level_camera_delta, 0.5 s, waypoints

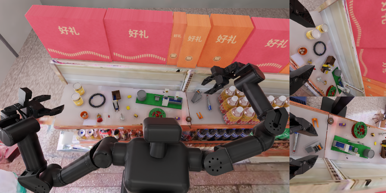R 402 906 623, -46 89 5, -10 -11 99, 58. L -470 812 471, 44 58 68, 83 1 -55, 103. Camera 1088, 1 85 53, 100 -1 0

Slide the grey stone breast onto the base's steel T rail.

R481540513505449455500
